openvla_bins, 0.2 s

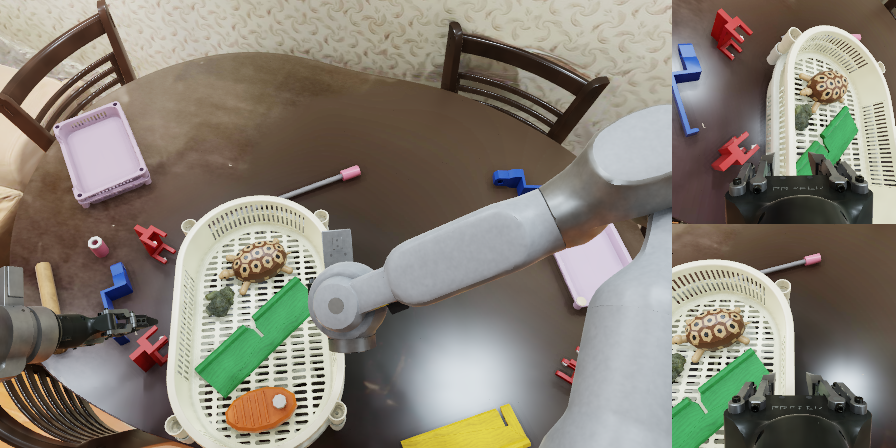R -2 105 925, -4 4 100, 100 -8 5, 37. L -321 167 875, 44 11 89, 86 -33 -38, 41. Camera 1026, 0 -53 -85

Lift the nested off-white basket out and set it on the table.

127 127 143 128 128 128 93 132 129 137 128 128 128 99
